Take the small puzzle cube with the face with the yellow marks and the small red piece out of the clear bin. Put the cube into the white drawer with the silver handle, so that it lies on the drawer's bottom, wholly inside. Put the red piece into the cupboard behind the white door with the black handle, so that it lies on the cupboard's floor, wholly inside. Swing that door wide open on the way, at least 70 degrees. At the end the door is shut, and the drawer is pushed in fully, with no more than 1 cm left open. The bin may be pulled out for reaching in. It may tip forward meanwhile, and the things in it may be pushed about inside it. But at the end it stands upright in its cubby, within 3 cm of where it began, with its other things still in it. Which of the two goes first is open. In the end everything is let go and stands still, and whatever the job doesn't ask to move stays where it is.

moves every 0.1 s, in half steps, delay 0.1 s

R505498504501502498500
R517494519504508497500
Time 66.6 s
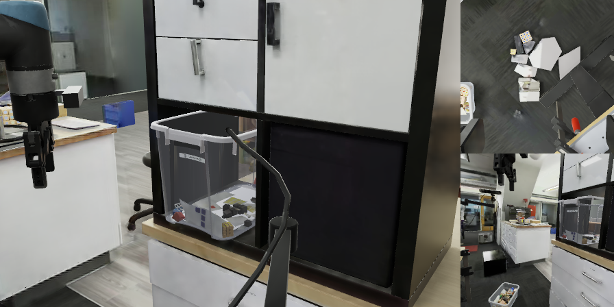C516 R415571452501600500523500403085

R539486540508516493500
R563478569513524486500
R586470600519534483500
R605462629525544479500
R621458656533552478500
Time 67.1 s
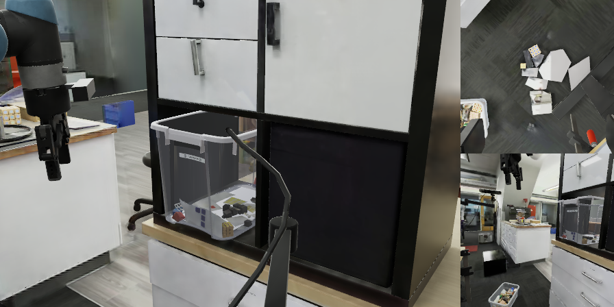C516 R422569459506600505514504401085

R630454680539558478500
R632452699547560480500
R630452713552562483500
R623454723557562487500
R611458724560560490500
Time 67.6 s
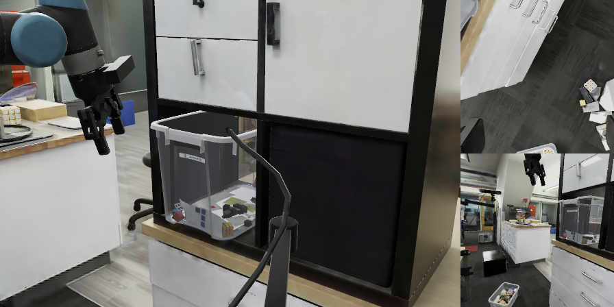C516 R441562486521595521486524404085

R598464720560556495500
R582470711558550499500
R567476692555544501500
R552482668549536503500
R537488639540530503500
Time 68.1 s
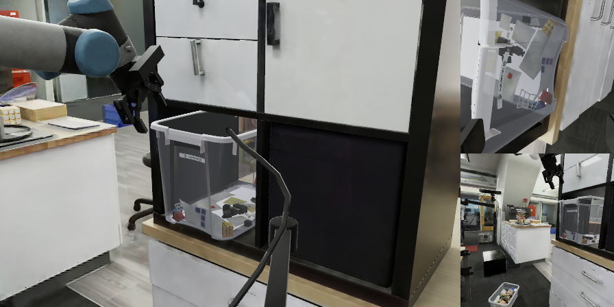C516 R456556518533585540462551423085

R523492601529520505500
R513496566518514504500
R506500538510508502500
R501502521505504503500
R499502511
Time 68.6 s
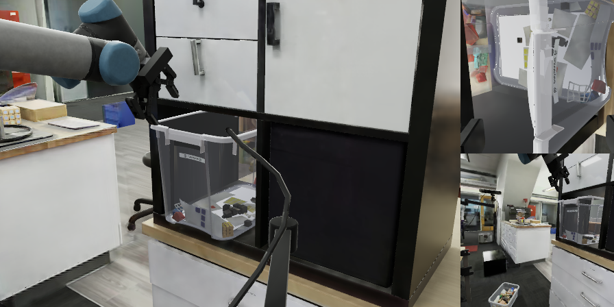C516 R460555532537579549453561436085

R499502506
R498502504
R498502504
hold
hold
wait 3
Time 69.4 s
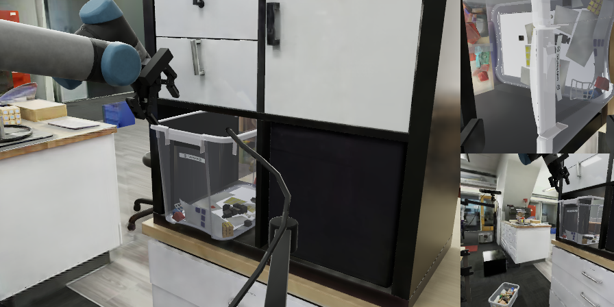C516 R460555533537579549452561437085

R505510503497500501474
R511518510494500504474
R517526515491502505474
R520532518489502508490
R524534520488502507488
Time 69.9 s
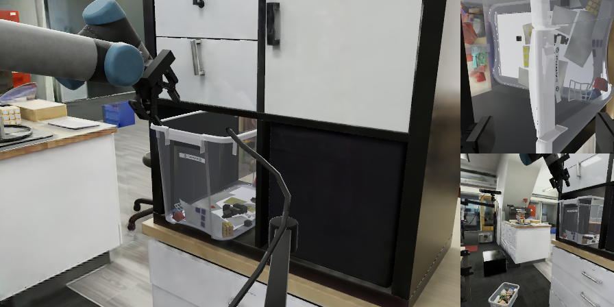C516 R461556534536580548451560436065

R526536521487502509500
R526538521487502509500
R522534519488502507500
R520534518489502508491
R519534516490502507491
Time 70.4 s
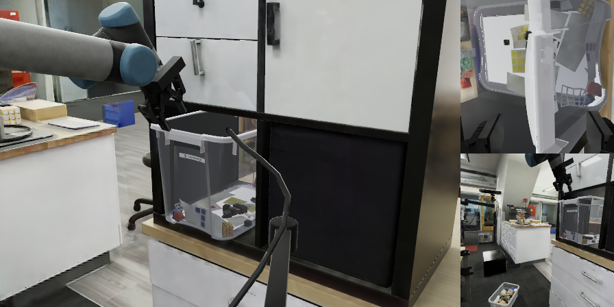C516 R464562538532585542448553433059

R517532515493502506491
R517530515493502506490
R516528514494502504500
R515526511494502504500
R513524510495502502500
